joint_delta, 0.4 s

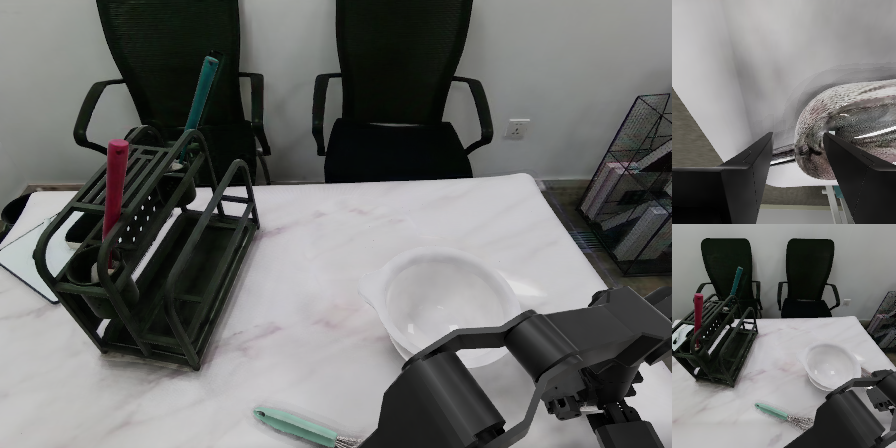R joints -98 128 102 -48 7 -157, 488 -91 41, 25 -16 -95, 53 85 0, 45. Camera 36 -80 642, 40 59 -70, 84 -55 1

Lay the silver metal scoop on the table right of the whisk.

R489350411475452537501
